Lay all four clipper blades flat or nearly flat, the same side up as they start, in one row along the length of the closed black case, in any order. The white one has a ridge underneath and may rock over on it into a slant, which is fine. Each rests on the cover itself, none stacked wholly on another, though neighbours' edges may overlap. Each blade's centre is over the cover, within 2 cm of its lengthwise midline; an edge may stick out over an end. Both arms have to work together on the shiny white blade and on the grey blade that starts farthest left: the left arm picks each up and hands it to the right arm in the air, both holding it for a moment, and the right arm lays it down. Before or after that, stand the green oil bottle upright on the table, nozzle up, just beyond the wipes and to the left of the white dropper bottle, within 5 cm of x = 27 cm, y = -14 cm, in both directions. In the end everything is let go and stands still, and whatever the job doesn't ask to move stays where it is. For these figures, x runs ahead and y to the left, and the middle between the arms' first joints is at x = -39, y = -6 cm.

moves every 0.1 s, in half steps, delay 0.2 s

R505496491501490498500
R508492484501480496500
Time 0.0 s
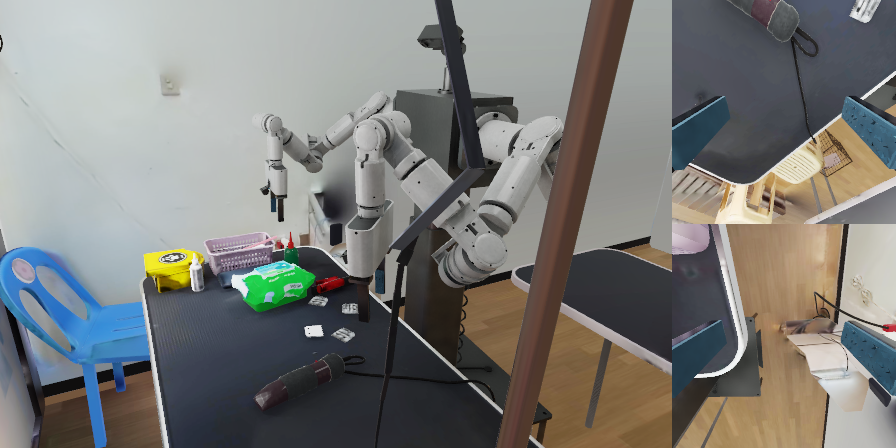C520 R445641649499600502464498593094e476601691 L516617449505600503536496593094e559581429

R516482468505458491500
R522476453507442488500e463442474
R526468441510430484500e457430459
R529464438514420486500
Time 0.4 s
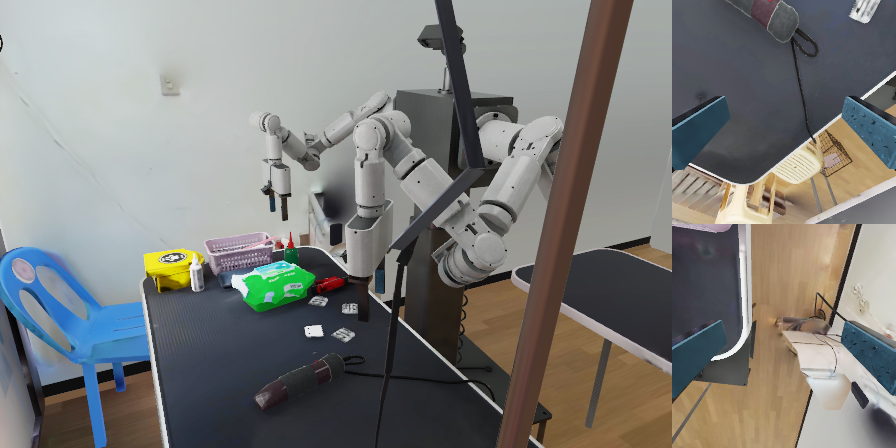C520 R448638643503600505444498583094e473597686 L516617449504600503536496593094e559581429

R532462431517420489500
R532464431518420492500
R532470431519420494500e485430414
R532478431520420497500e493426414
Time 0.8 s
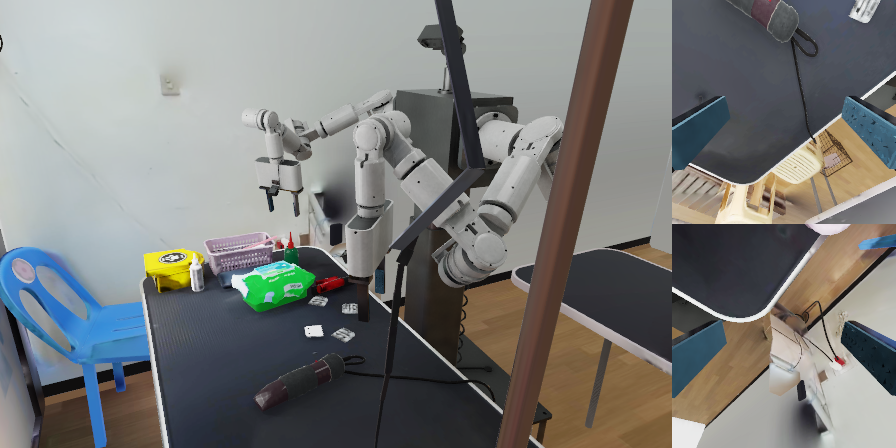C520 R454631630507598520407499537094e467584671 L516617449505600503536496593094e559581429

R530488428522420499500
R534498423522420504500
R535506421523418508500
R535510421521418512500e532462412
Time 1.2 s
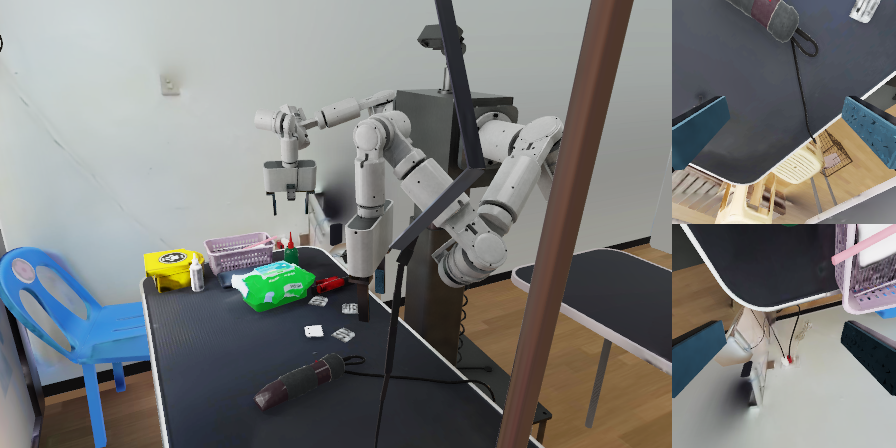C520 R461627616492593536402500478094e467572651 L516617449505600503536496593094e559581429

R532512424517422512500e530462428
R525514430514422514500
R514522450509434512500
R503528467505446508500
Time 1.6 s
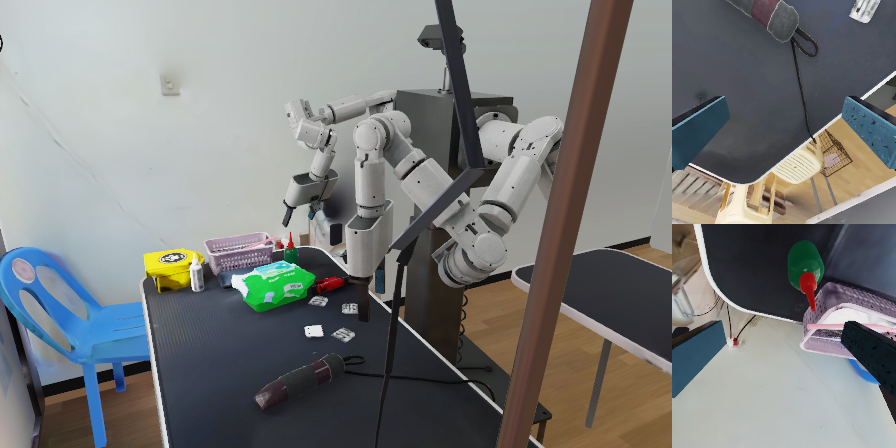C520 R468629602466586537426500432094e473566635 L516617449505600503536496593094e559581429

R494526487502466505500
R492520497499480502500
R495512502501490498500
R499506502
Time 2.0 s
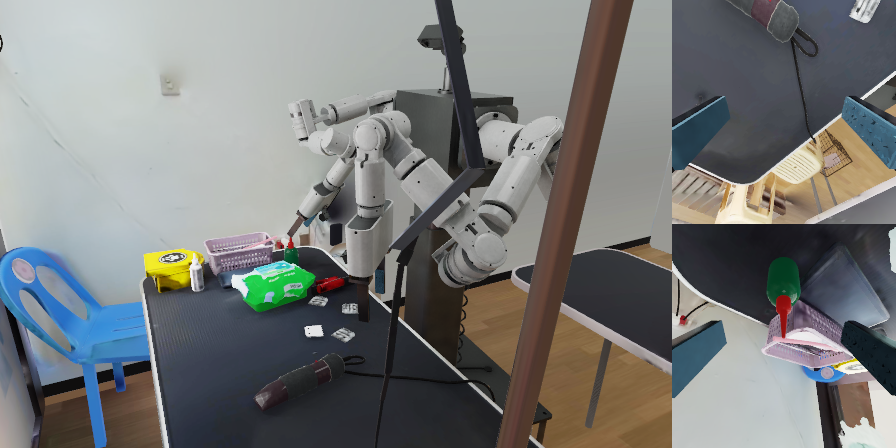C520 R468634594447581523460500409094e475566632 L516617449505600503536496593094e559581429

hold
hold
R500508500500500500488
R497512503500500500488
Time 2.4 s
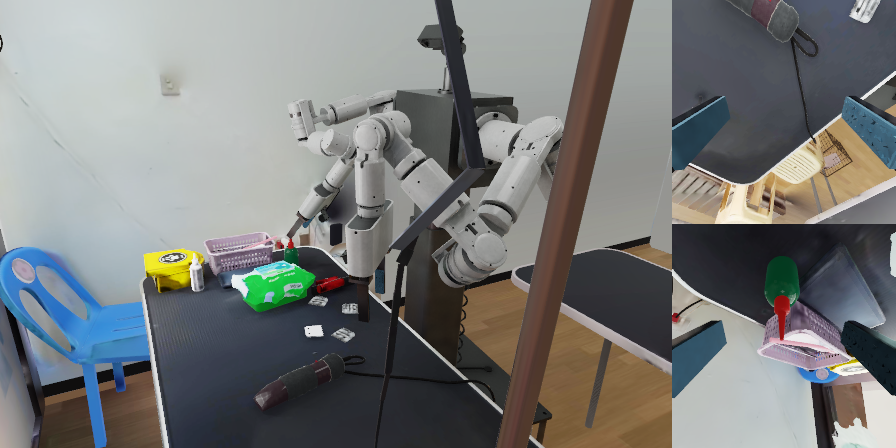C520 R467635594446581522462500407094e474566633 L516617449505600503536496593094e559581429

R492524505500500500470
R486534508500500500475
R481540510500500500469
R479542511500500500479
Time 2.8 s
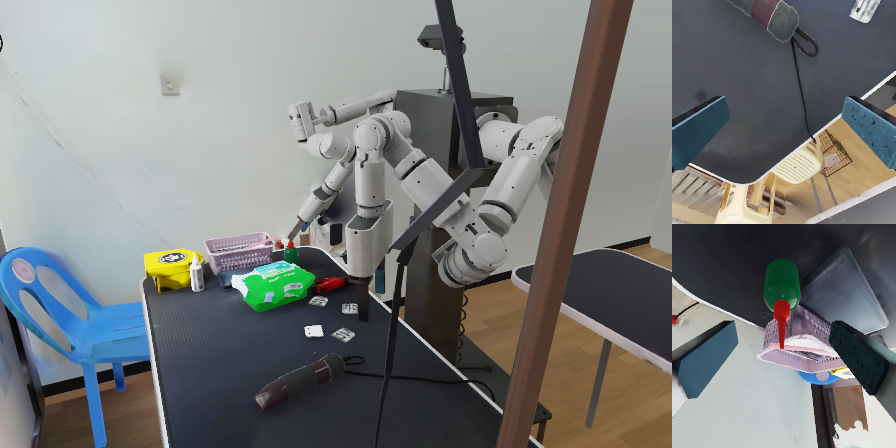C520 R466638595446581522462500407069e474568634 L516617449505600503536496593094e559581429

R479538510501500498488
R482532508
R487520506
R492514504
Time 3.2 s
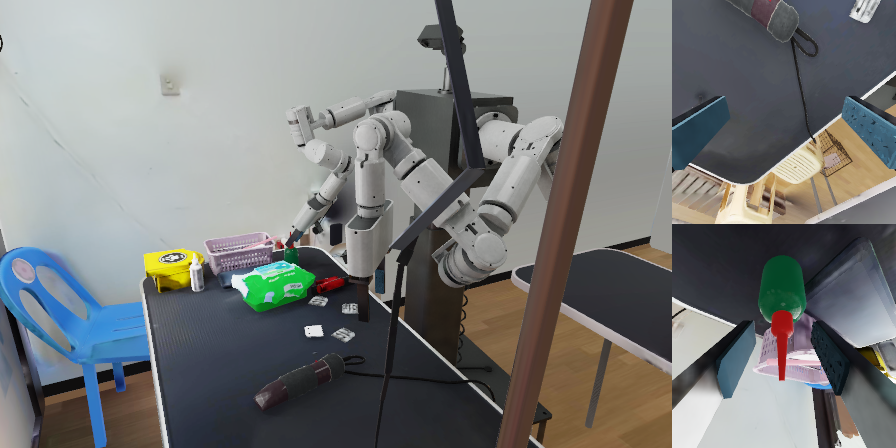C520 R462646597447582522462500407044e473571637 L516617449505600503536496593094e559581429

R497508501
hold
hold
hold
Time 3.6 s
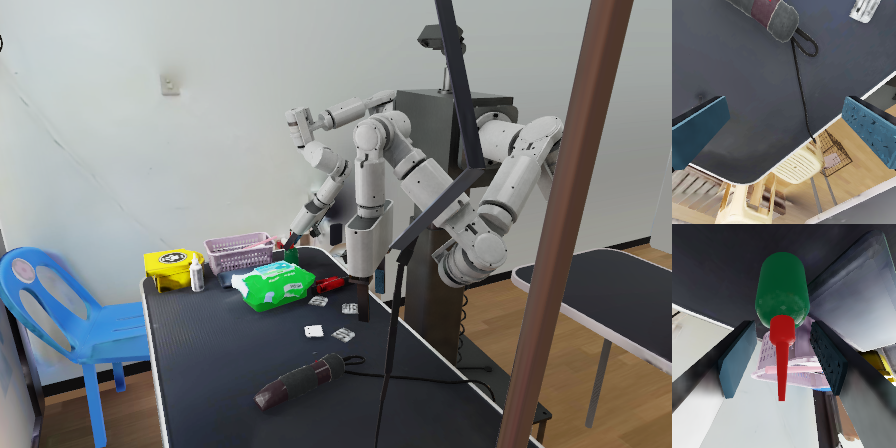C520 R461648598447582522462500407043e472573639 L516617449505600503536496593094e559581429

R500500500500500500465
R499500502500500500465
R500500500500500500476
R500500500500500500489
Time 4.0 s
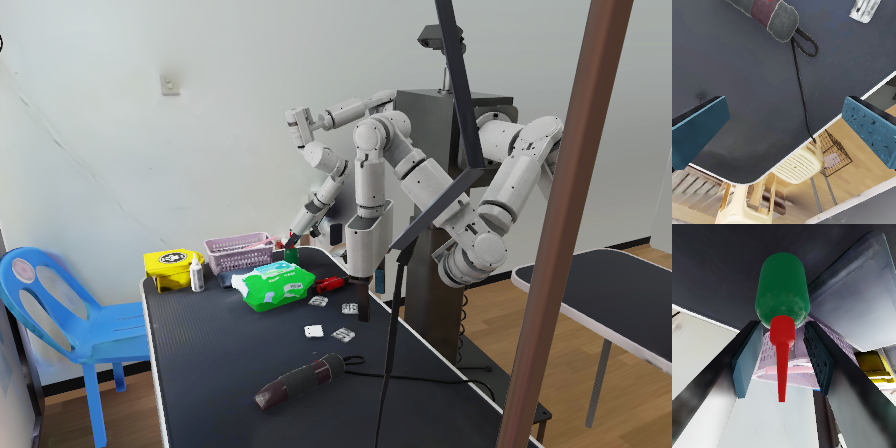C520 R461649598447582522462500408026e472573639 L516617449505600503536496593094e559581429

R500500500500500500491
R500500500500500500491
R500500500500500500491
R500488500 L496508511500490500500
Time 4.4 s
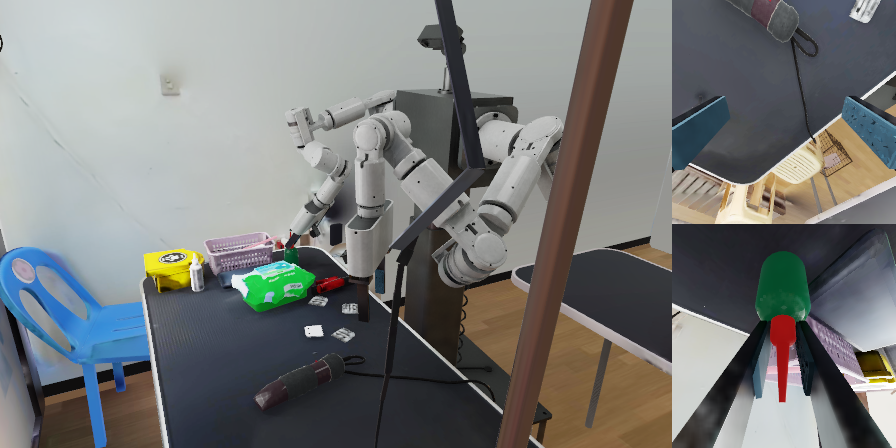C520 R461649598447582522462500408018e472573639 L516617449505600503536496593094e559581429

R500476500 L492518523500482500500
R501448496500498500490 L484536545499466502489e499510504
R503426492500494500490 L475550563497450503489e495514509
R497410480497486501490 L473562575497440501484
R493402468497480501490 L469570586497432501488
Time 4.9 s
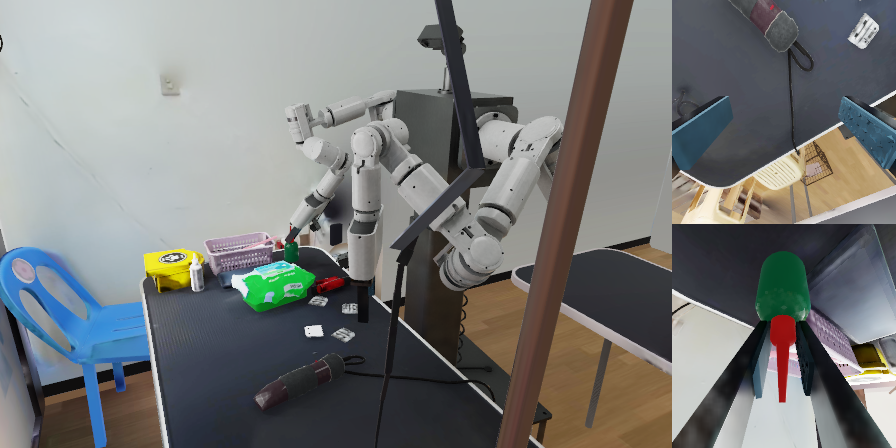C520 R461641597447582522463501407018e471568638 L513622455503600503514497599087e558584432

R477418447500468500490 L467572590496430499484
R461436431500458500490 L467570590495432496488e466534564
R440462421499456502490 L468566588496438499489e475530557
R425484413499458502490 L470562583498444506493
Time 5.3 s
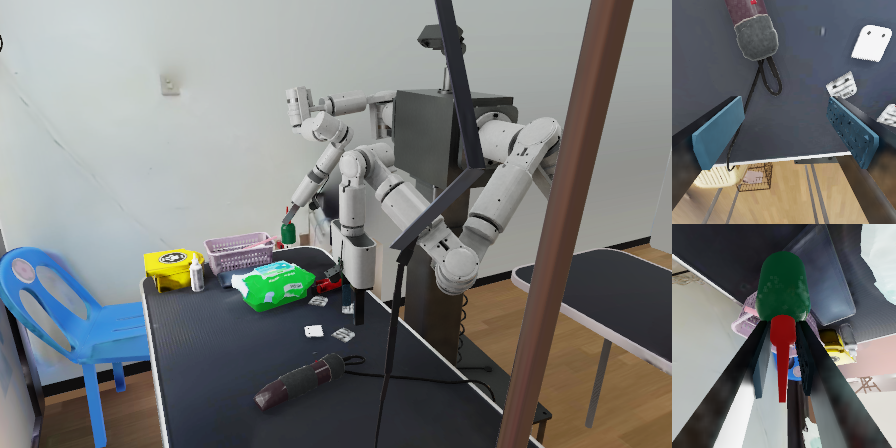C520 R458624588444582510483501401018e470556638 L506637473502600501463500593067e553593443

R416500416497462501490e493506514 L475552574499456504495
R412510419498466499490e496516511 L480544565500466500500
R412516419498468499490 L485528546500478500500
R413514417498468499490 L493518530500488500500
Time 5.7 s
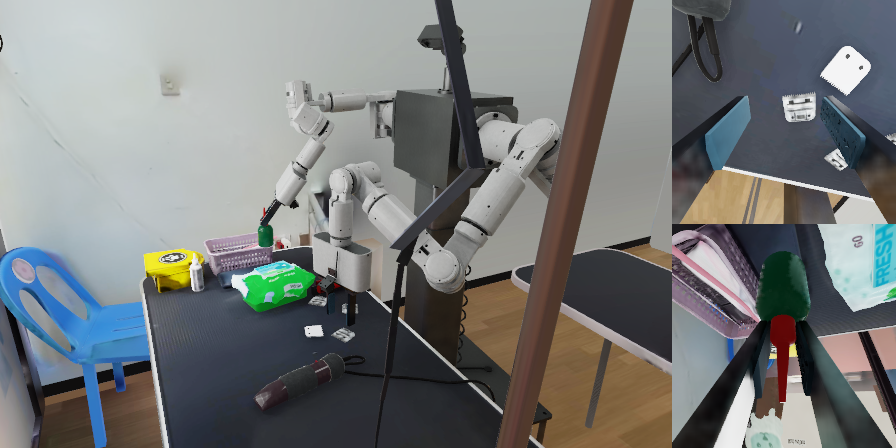C520 R442621570443582492515501401018e468553641 L501649489500600500430500571058e549600455

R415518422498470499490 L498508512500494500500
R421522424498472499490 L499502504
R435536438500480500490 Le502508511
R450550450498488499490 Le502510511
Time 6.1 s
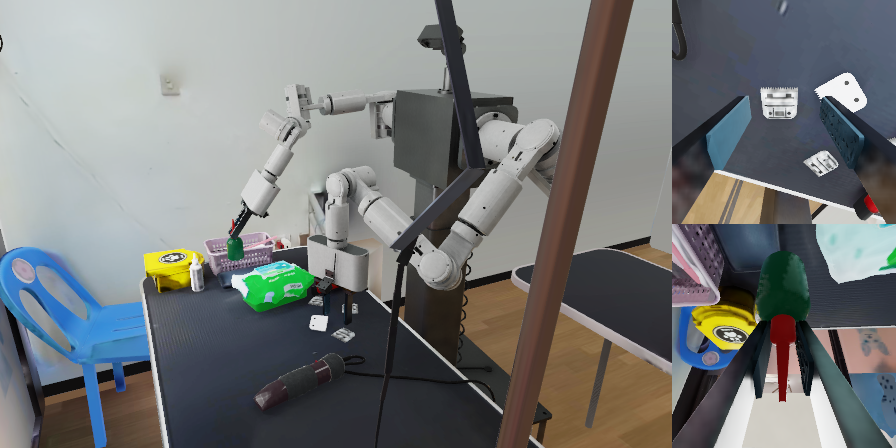C520 R423624554447582478539501408018e469556639 L499652494500600500424500565058e548602460

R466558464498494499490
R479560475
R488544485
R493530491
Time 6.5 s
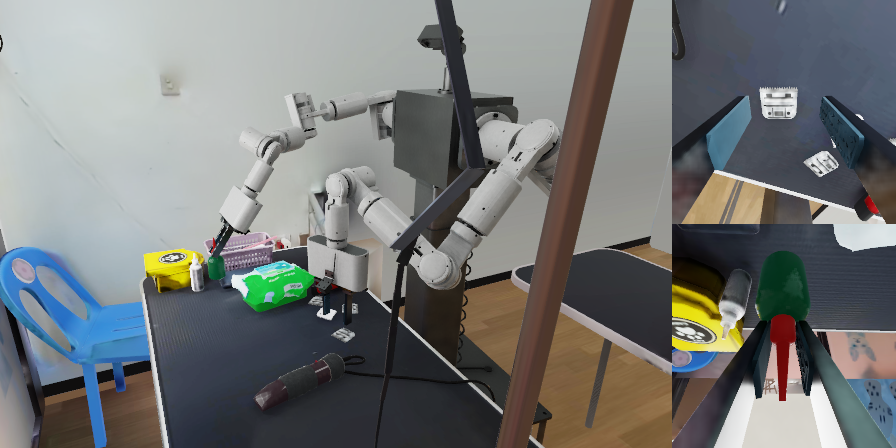C520 R414633545449582474546500411018e474561632 L499652495500600500424500565058e548603462

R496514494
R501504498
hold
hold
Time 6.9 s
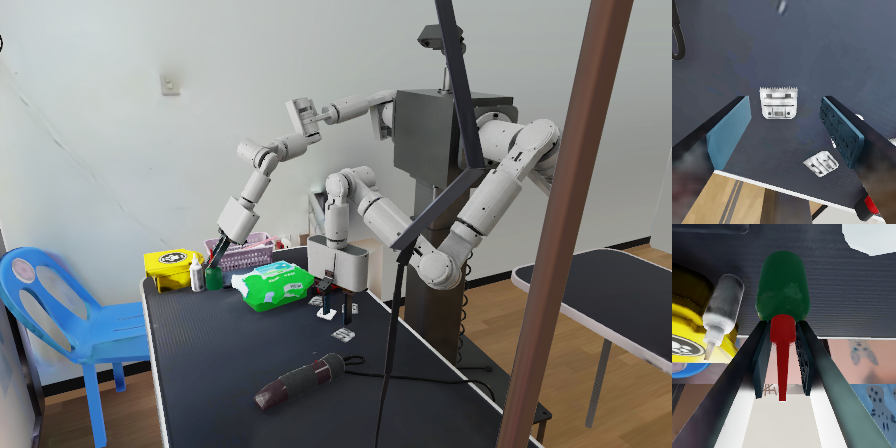C520 R412641543449582474546500411018e477564627 L499652495500600500424500565058e548603462

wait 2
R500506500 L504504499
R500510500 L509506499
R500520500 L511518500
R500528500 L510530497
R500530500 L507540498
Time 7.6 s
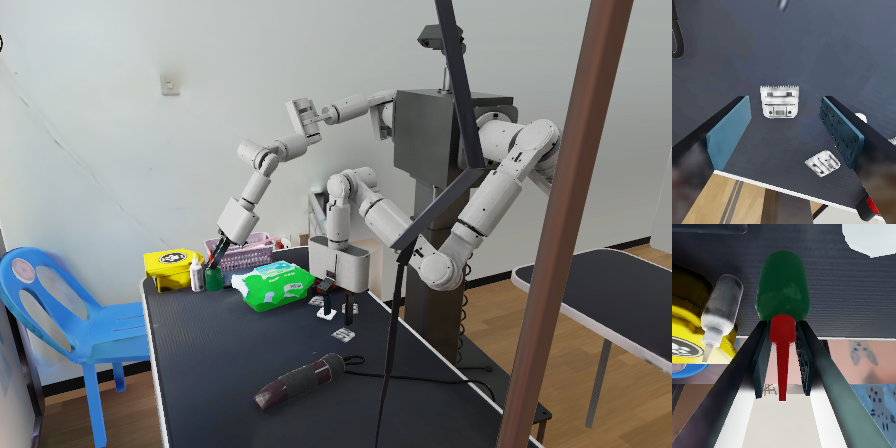C520 R412642543449582473546500411018e478565627 L500653494500600500424500565058e549605462

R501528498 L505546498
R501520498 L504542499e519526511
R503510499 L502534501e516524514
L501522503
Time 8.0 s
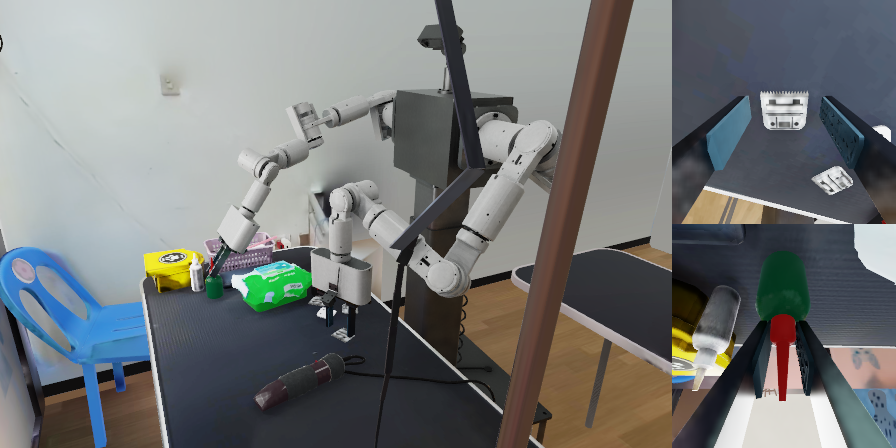C520 R412648543449582473546500411018e479567626 L501662494500600500424500565058e553608461

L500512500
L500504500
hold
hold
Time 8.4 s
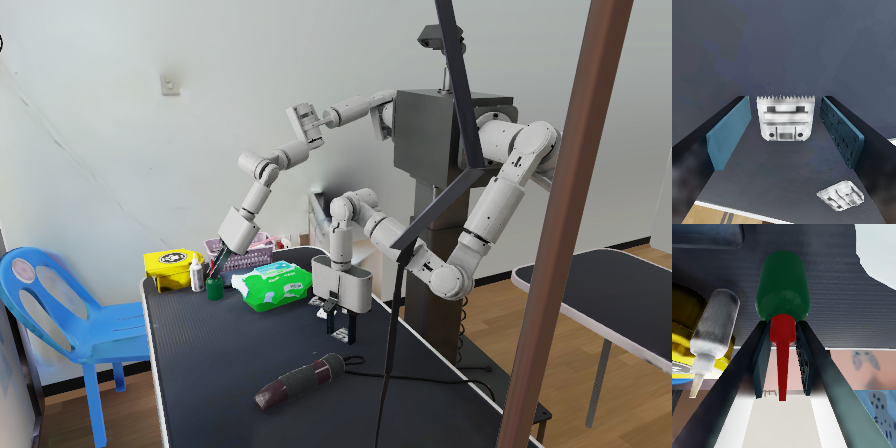C520 R412648543449582474546500411018e479568626 L502666494500600500424501565058e555611463

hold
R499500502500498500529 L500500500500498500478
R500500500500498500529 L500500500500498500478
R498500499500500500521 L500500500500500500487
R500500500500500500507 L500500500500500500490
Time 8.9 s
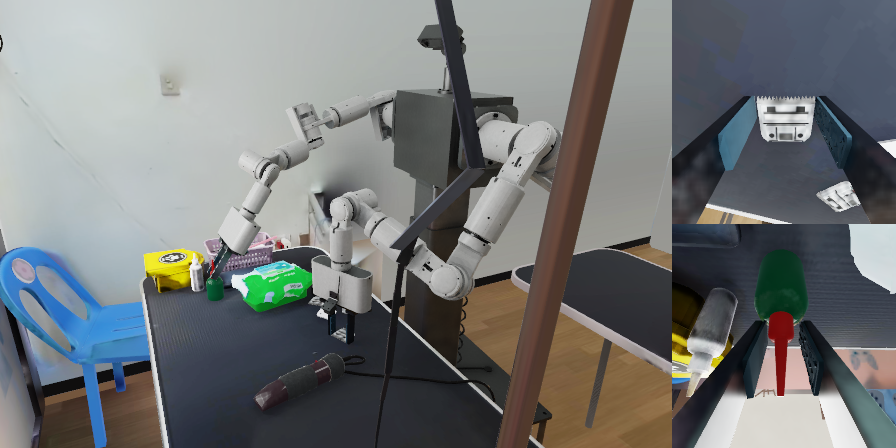C520 R412648542449582473547500412032e479568626 L502666494500600500424501565047e555611463

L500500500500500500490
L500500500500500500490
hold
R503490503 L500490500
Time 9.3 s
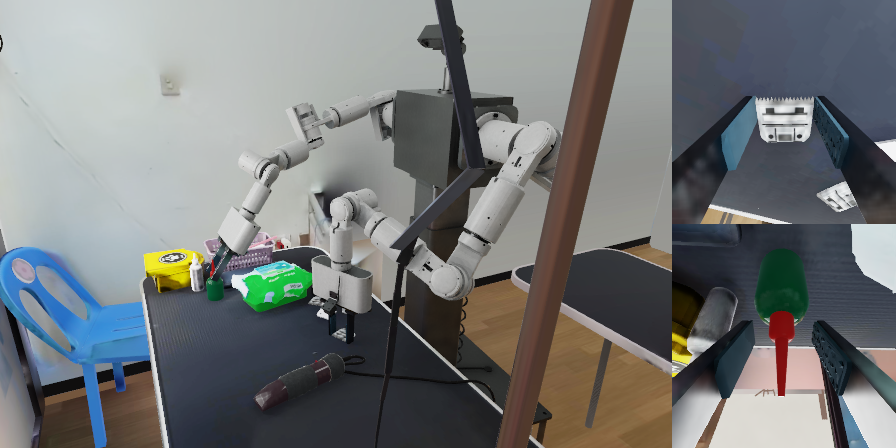C520 R412648542449582473547500412046e479568626 L502666494501600500424501565046e555611463

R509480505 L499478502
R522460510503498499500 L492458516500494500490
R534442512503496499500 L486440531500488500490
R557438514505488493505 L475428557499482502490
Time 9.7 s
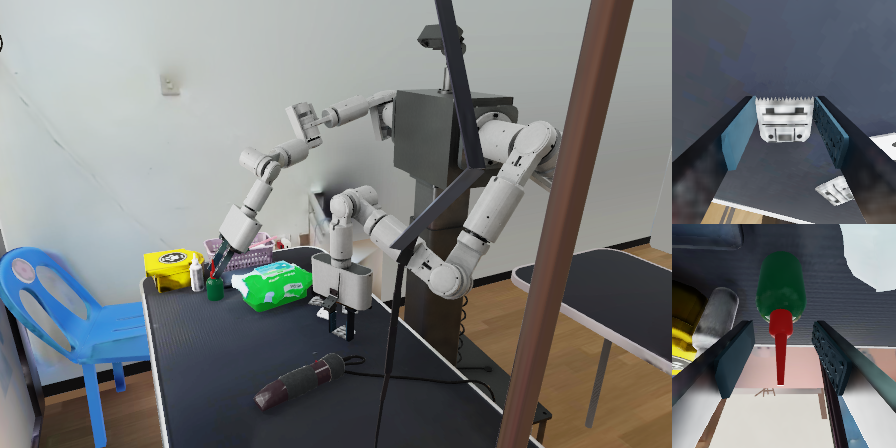C520 R414645543450582473547500412046e477567628 L501663495501600500423501564046e553610464

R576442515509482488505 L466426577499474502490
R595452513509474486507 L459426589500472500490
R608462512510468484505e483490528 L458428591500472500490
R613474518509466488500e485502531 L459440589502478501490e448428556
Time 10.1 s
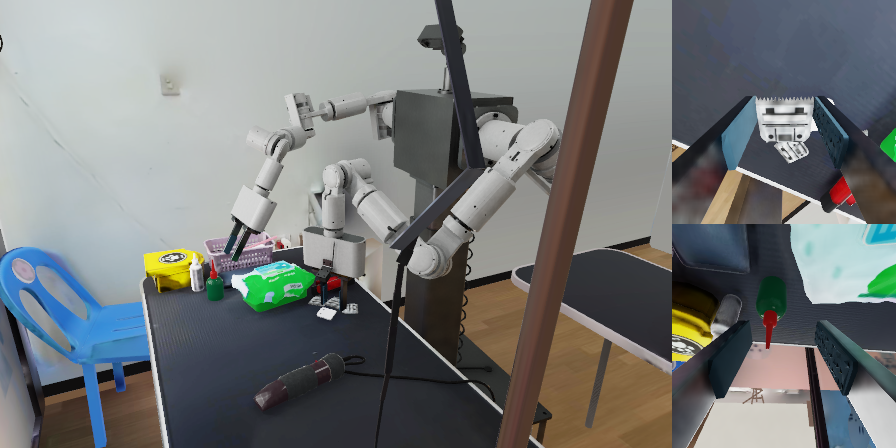C520 R428633545458586472556500417052e472561635 L496648507500600499414501551045e543603475

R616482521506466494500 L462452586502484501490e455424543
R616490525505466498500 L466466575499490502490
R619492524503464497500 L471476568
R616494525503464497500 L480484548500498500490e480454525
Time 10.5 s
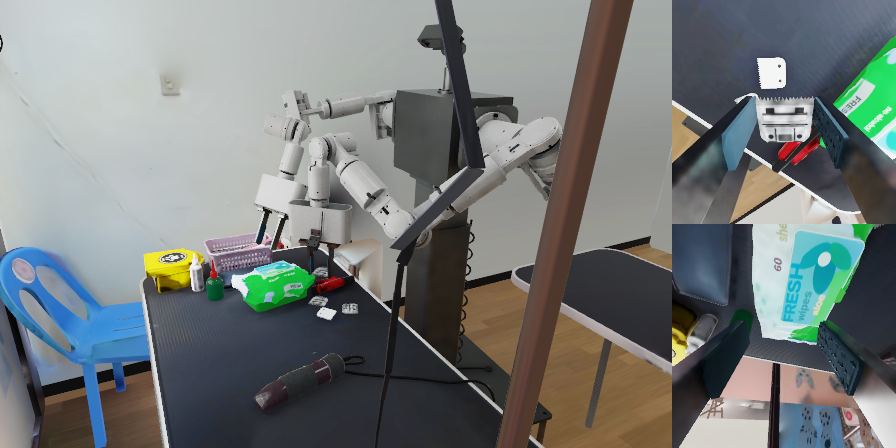C520 R450628548471590468573500432055e469560641 L489638523501600500407501536045e534591487

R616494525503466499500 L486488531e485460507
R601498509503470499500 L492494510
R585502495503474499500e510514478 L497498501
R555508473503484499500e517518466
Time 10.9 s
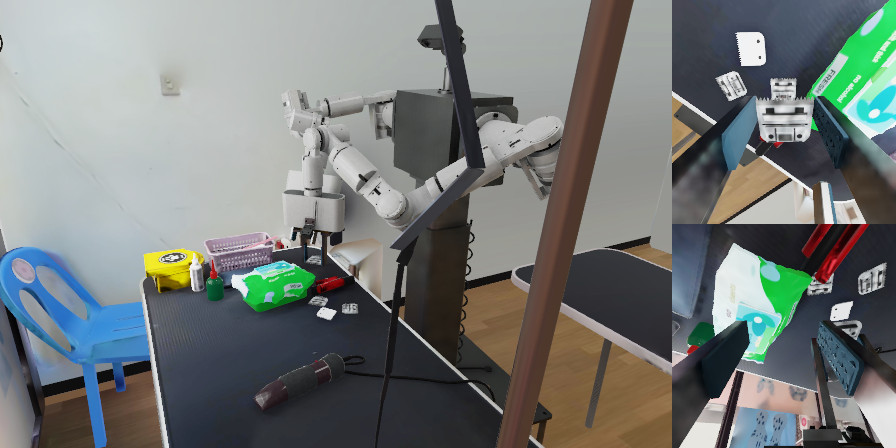C520 R475627553481591464589500454055e467560645 L484634534501600500406500534045e530582494

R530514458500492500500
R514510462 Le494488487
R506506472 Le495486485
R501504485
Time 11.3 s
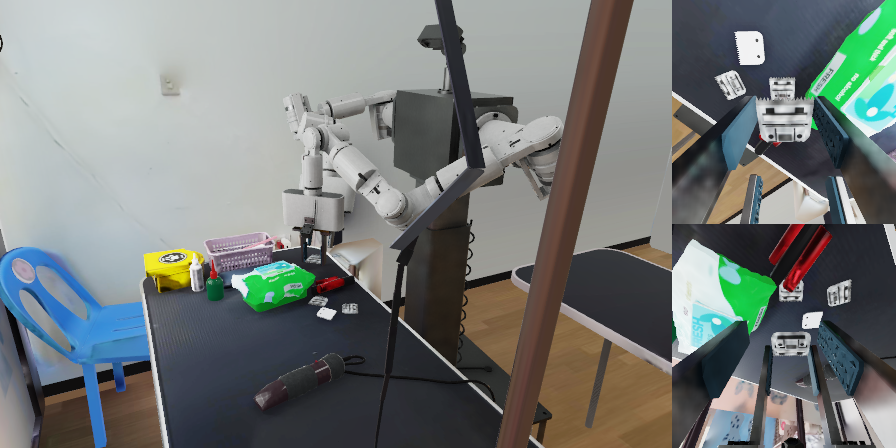C520 R487628548486592463594500465055e470562639 L484634535500600500406500534045e530581494

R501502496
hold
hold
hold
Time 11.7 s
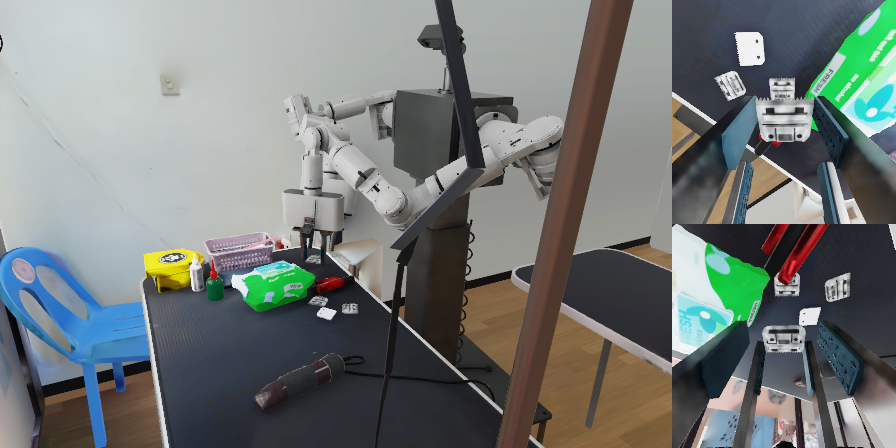C520 R488629545486592463594500465055e471563636 L484634534500600500406500534045e529580493

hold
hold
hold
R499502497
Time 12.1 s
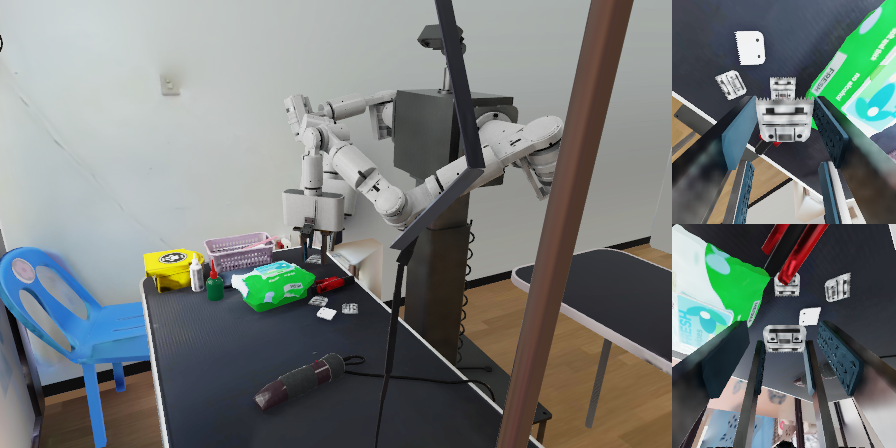C520 R488629545486592463594500465055e471563636 L484634534500600500406500534045e529579492

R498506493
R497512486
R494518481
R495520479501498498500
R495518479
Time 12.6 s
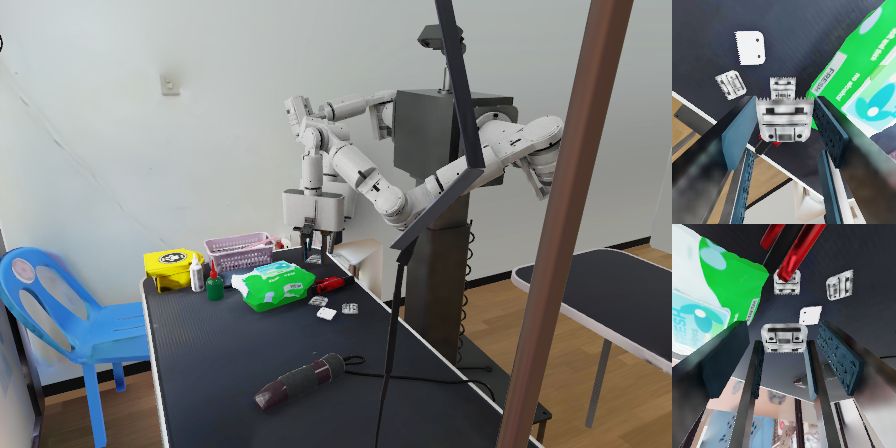C520 R487630544486592463594500465055e472564635 L484634534500600500406500534045e529579492

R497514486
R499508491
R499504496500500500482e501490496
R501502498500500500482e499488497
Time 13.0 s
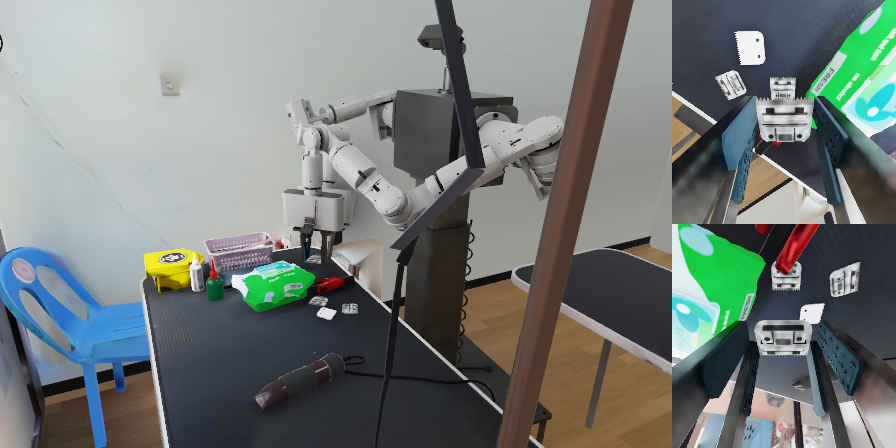C520 R486634540487592463594500466055e474566633 L484634534500600500406500534045e529579492

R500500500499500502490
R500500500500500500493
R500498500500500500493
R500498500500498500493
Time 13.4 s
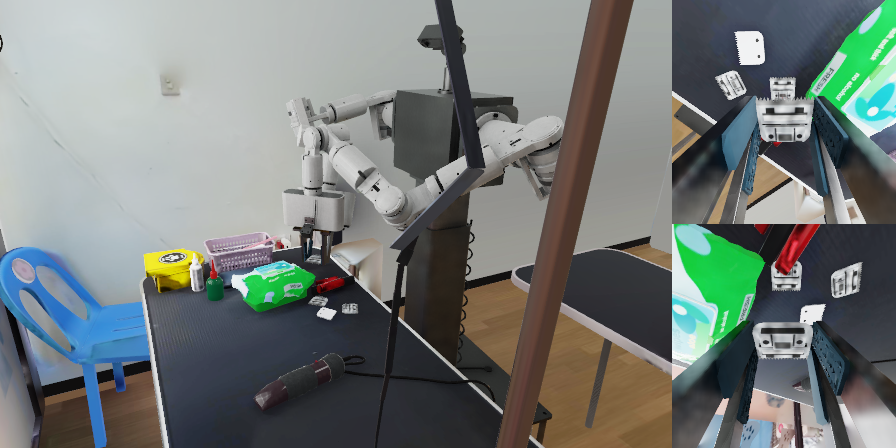C520 R486635539487592463594500466044e474565633 L484634534500600500406500535045e529579492

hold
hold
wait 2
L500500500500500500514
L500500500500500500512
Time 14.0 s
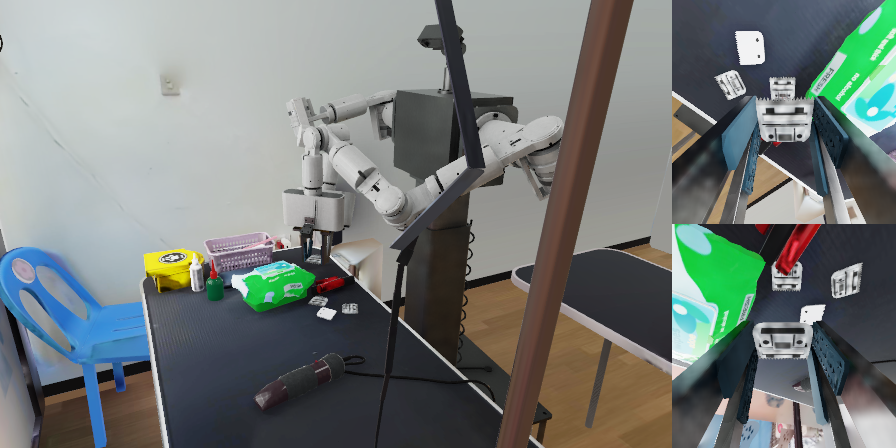C520 R486635539487592463594500467044e474565633 L484634535500600500406500534045e529579492

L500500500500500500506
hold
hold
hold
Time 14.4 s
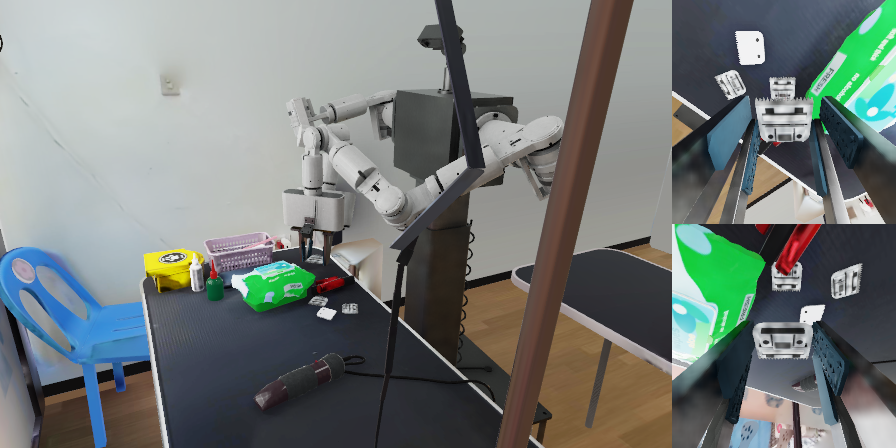C520 R486635539487592463594500467044e474565633 L484634535500600500406500534057e529579492

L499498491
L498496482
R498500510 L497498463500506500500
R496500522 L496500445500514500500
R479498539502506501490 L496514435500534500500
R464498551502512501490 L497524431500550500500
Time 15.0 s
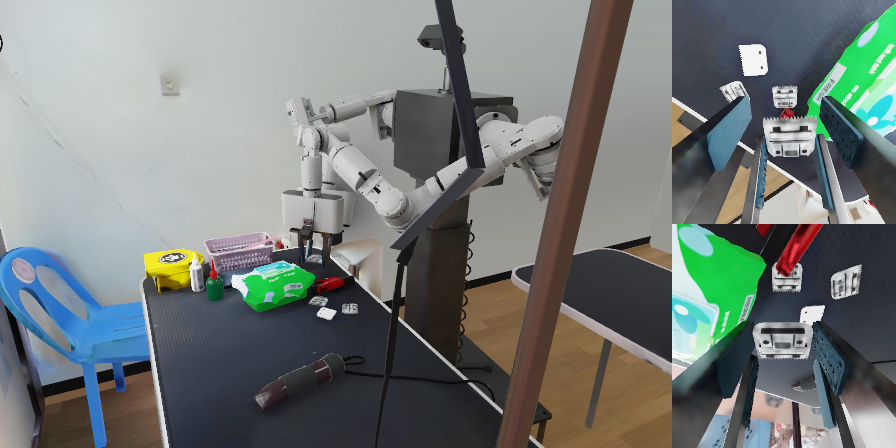C520 R486635540487592463594500467044e473565633 L484634531500600500407500537057e529580489

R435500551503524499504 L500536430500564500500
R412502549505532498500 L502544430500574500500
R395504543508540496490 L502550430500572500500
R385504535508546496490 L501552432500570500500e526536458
